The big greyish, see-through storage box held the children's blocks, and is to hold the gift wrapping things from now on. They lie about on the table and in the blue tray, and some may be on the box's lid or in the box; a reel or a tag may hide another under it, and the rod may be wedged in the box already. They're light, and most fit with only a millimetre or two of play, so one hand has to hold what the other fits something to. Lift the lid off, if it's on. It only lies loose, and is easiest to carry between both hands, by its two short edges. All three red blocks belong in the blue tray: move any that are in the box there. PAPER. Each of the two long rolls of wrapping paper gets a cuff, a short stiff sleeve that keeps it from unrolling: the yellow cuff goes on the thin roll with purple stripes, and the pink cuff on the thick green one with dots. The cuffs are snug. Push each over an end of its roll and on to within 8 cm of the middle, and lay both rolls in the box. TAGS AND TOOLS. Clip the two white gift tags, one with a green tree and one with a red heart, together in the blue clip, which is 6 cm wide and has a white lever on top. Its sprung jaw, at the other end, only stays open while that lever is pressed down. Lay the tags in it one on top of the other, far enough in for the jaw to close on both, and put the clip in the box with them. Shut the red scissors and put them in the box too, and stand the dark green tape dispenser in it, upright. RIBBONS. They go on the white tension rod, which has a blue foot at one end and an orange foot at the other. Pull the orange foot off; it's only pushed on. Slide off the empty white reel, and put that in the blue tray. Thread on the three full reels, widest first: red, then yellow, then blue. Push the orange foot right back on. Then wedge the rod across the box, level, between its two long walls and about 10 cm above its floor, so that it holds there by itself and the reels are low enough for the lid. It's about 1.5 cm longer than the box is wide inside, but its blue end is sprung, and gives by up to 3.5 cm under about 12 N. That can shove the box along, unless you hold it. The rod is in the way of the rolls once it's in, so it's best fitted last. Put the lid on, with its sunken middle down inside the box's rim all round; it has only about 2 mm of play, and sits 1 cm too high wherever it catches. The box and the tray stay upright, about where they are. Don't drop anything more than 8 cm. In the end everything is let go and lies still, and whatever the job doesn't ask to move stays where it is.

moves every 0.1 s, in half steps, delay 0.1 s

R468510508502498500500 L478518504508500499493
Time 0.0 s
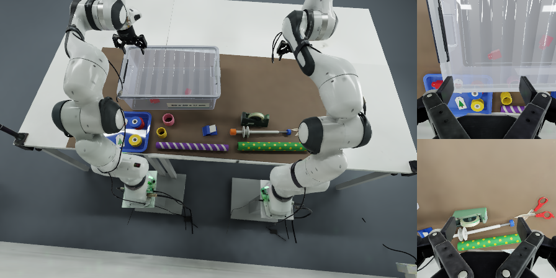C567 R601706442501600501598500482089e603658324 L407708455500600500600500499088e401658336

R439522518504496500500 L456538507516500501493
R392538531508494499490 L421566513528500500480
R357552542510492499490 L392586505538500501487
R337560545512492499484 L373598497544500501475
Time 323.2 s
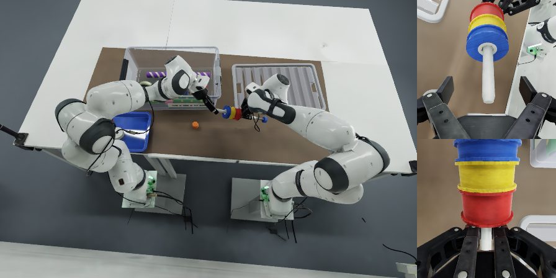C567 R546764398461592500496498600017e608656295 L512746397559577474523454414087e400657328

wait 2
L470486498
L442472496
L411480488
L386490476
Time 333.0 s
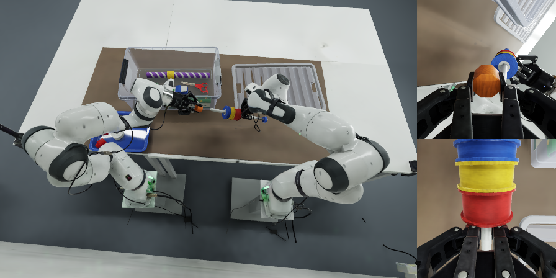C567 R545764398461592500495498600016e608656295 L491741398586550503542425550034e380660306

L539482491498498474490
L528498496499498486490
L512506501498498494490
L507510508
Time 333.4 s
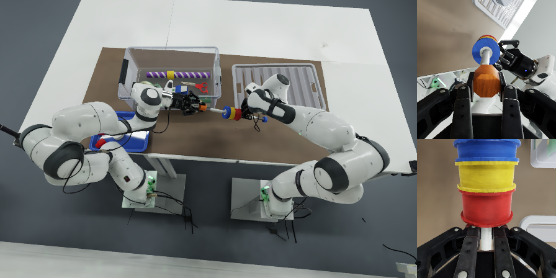C567 R545764398461592500495498600016e608656295 L496737396591541502534420550034e377660307

L505510508e517494507
L505510508
L504512506
L502514506
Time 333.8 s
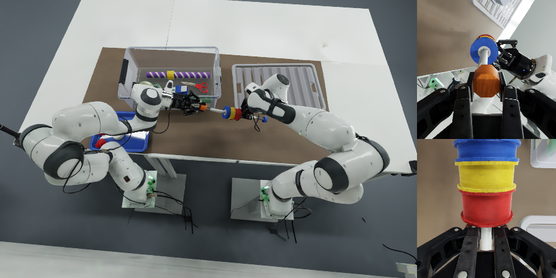C567 R545764398461592500495498600016e608656295 L496737396592539503533420551034e378660308

L502510506
L500504504
L500498504
L502494504
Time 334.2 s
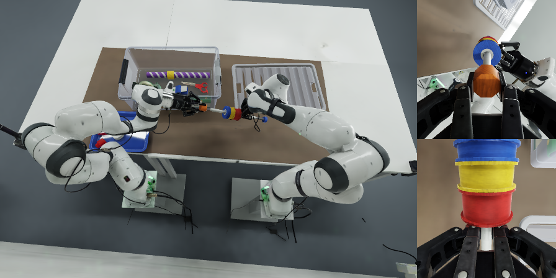C567 R545764398461592500495498600016e608656295 L496739397592540503533421551034e379660308

L502494502
L502496502
hold
hold
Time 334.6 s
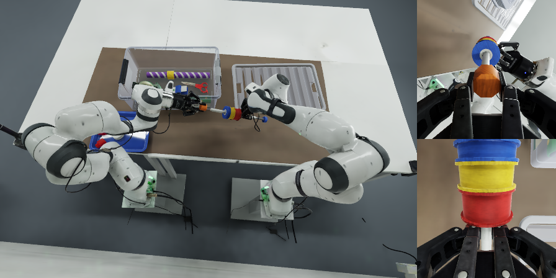C567 R545764398461592500495498600016e608656295 L496738397592540503533420551034e379660308

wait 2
L510506497500498498490
L518510497
L526516494502498498490
L528520494
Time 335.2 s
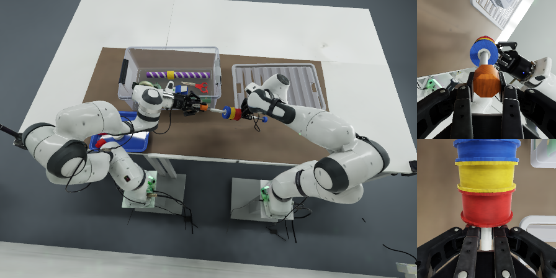C567 R545764398461592500495498600016e608656295 L498739397592538504531420552034e380659309

L528520496
L526518498
L524514502
L522514504
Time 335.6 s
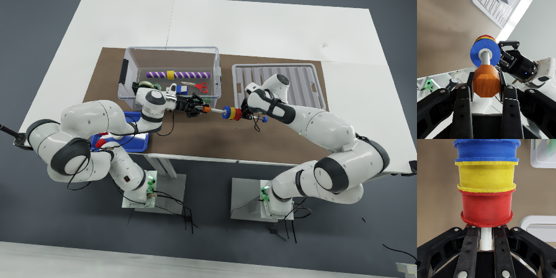C567 R545764398461592500495498600016e608656295 L501741396593537503530420552034e383658311

L516510503
L510508503
L506506502
L502506502
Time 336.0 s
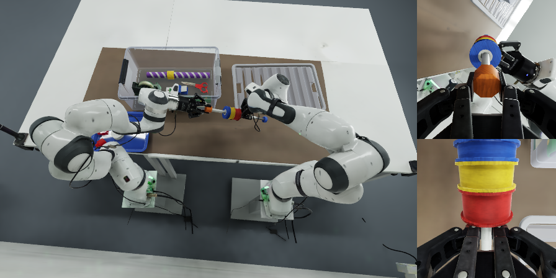C567 R545764398461592500495498600016e608656295 L503741396593537503530420552034e385658312

L502504502
L502504500
L502504500
hold
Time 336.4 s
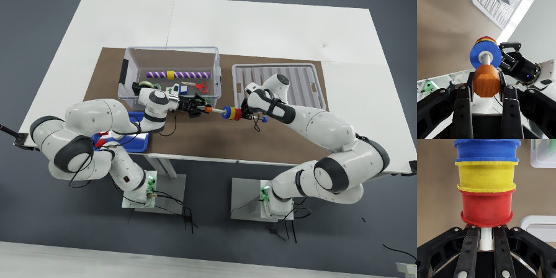C567 R545764398461592500495498600016e608656295 L504742396592538504531420551034e385658312

hold
hold
hold
hold
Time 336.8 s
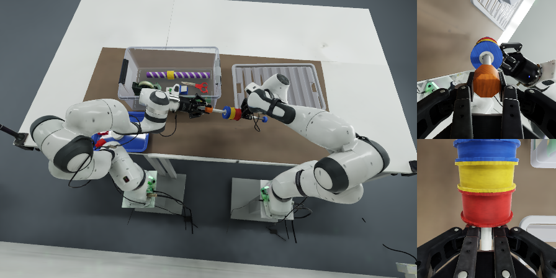C567 R545764398461592500495498600016e608656295 L504742396592539504531420551034e385658313

hold
hold
L506500500
L512504499
L518506499
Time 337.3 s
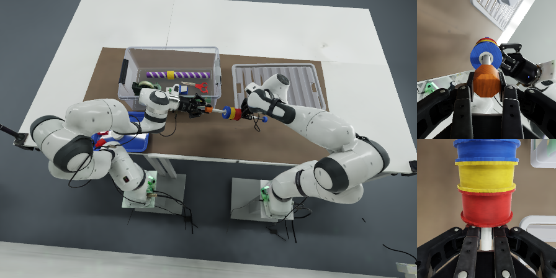C567 R545764398461592500495498600016e608656295 L504742396592538504531420551034e385658313

L524510500
L534516504
L544520505
L552522504
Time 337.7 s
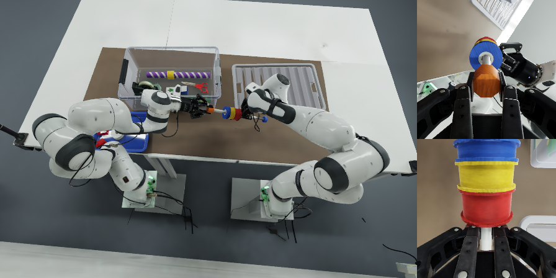C567 R545764398461592500495498600017e608656295 L507743396593537505530419551034e387657315

L558526504
L546520503
R492498499 L536516500
R484494497 L530512496
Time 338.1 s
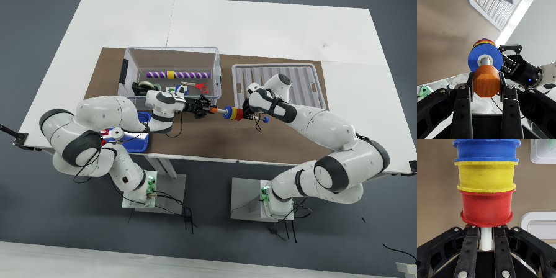C567 R548765399460592499497500600017e608655295 L511745398593537506530419551034e391657318

R482490495 L526510492
R480490495 L526510492
R480490495 L526508492
R480490495 L526510492
R480490495 L526510492
R480490495 L532512492
R480490495 L536514492
R480490495 L541516491
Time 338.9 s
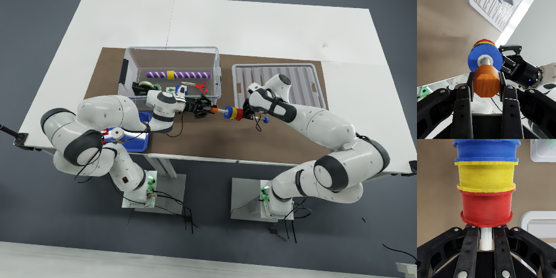C567 R548765399460592499497500600017e608655296 L511745398593537506529419551034e392657318

R480490495 L548518493
R478488496 L545516491
R476488494 L543516491
R472486494 L539514489
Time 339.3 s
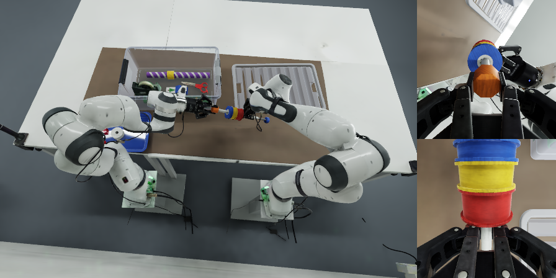C567 R549766399461592499497500600017e608655296 L512746398593537507529419551034e393656319

R469486492 L537514489
R469484492504496502490 L537512487
R469484492504496502490 L537512487
R469484492504496502490 L537512487
R467484492504496502490 L535512488
R467484492504496502490 L535512488498504502526
R467484492504496502490 L535512488498504502526
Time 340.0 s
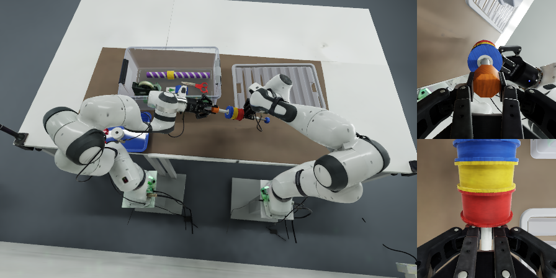C567 R549766399461592499498500600017e608655296 L512746399593537507529419551034e394656319

R467484492504496502490 L535512488498504502526
R472486494 L533512490498504502520
R486490497 L520510499500502502508
R500494500 L506506504
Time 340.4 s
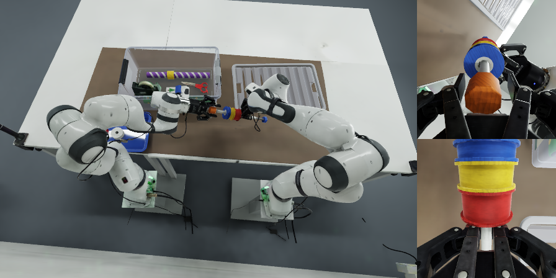C567 R545764398460592499494499600017e608655296 L517747396592538504531420551060e396656321

R506496502 L498502504
R508498501 L494498502
R508498499 L492496501
R508500499 L492494501
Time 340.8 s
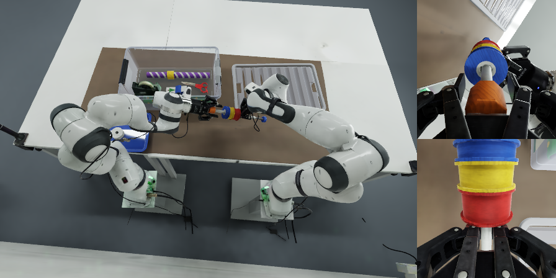C567 R545764399460592500495498600017e608655295 L518748397592538504531420551060e398656322

R508502497 L492496501
R508502497 L494496496
R506504496 L468484494491488513500
R502502498 L441474494484478525500
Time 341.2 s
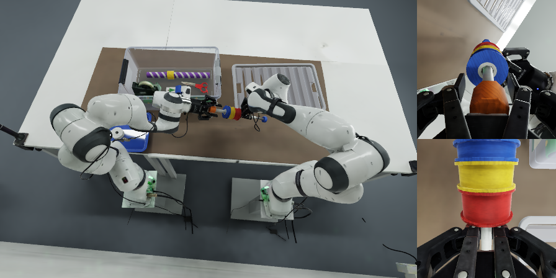C567 R545764399460592500496498600017e608656295 L517749398592540506531420551060e396656320

L417464492474470536500
L425458487480476527500
L411458486476470532500
R487472513498506500490 L396478503473464538500
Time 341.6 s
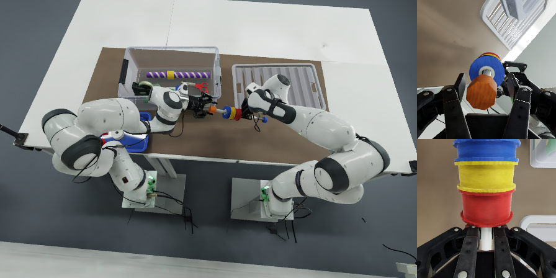C567 R545764398460592500496498600017e608656294 L508744400582555514535431564060e391657314

R478444524496516500490 L381494522467458548500e475516405
R459398543492528501490 L372502539464450555500e508514405
R448364556490534501490 L365508547462448559500e534510413
R444344566488540501490 L361514548458446561494e552506434
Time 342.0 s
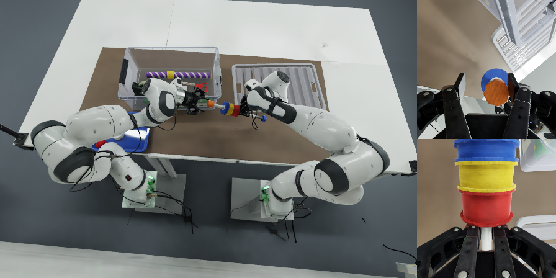C567 R540754402459591503508501600017e607656293 L494742405565573519535449579060e389658304

R443334576488544501490 L363516548458446561494
R443340582488544501490 L373512549462448559493
R442352586486544499490 L381508552464450557500
R427376603484546501490 L388508556464450557500
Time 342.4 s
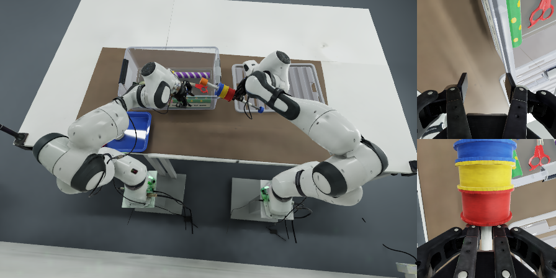C567 R531727410456589510532505595017e605656294 L474743412536592516523474594053e397658299

R414398622482548503490 L392512562462450557500
R396434643482548505490 L404514563465454550500
R385462658484548507490 L416514560467460546500
R377492669485546509490 L443514546478472532500
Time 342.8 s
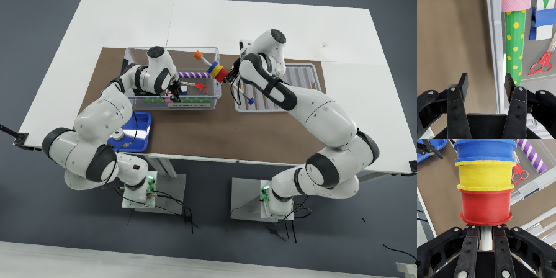C567 R517710423454588516555513583017e600656305 L460744418510599506506493600053e403657306

R372508677489546511490 L466510530485482521500
R370516679491546513490 L479508517493490515500
R368518677491546513490 L480504507495494512500
R363524672491546513490 L480500503497494512500
